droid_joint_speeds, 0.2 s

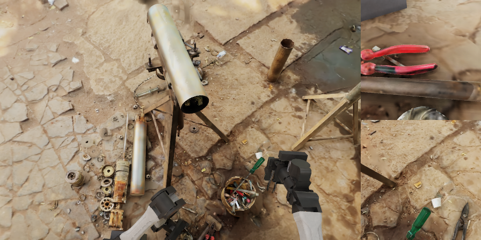R joints 0 72 71 -41 -1 1, 334 -304 415, 74 3 -67, 2 -100 -2, 73. L joints -47 146 26 55 58 61, 69 55 24, -47 -75 -47, -85 53 0, 74. Camera 39 75 1387, 46 3 -89, 7 -100 1

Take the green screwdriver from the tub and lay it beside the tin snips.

[0.00, 0.00, 0.00, 0.00, 0.00, 0.00, 0.01, -0.01, -0.45, -0.12, -0.32, 0.00, -0.02, 0.01]
